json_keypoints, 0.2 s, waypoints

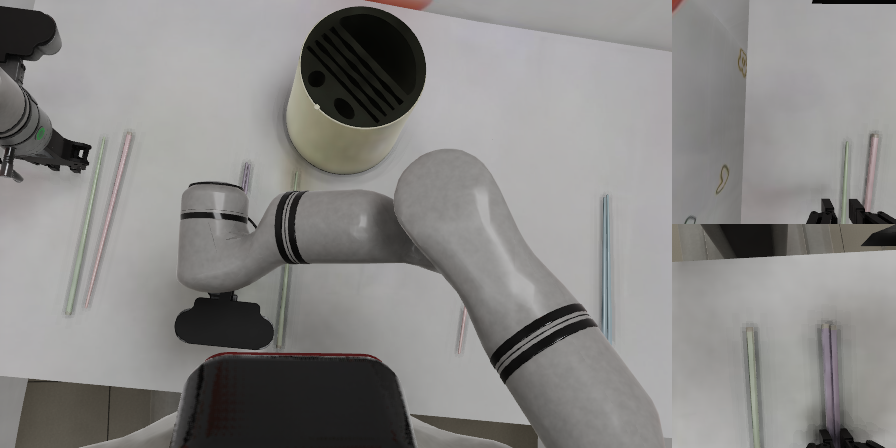R 221 64 14, 0 0 -100, 12 99 0, 11. L 337 271 69, -1 0 -100, -9 -100 0, 19. Camera 144 11 905, 14 -9 -99, 0 -100 9
{"right": {"points": [220.7, 63.5, 133.9, 219.1, 48.9, 13.8, 222.7, 79.3, 14.0]}, "left": {"points": [338.6, 270.8, 188.9, 335.6, 251.9, 68.9, 339.1, 290.6, 69.0]}}

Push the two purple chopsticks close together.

{"right": {"points": [221.0, 65.4, 131.9, 219.8, 56.1, 11.8, 222.0, 76.0, 12.0]}, "left": {"points": [338.5, 270.6, 189.0, 335.5, 251.7, 69.0, 338.9, 290.5, 69.1]}}
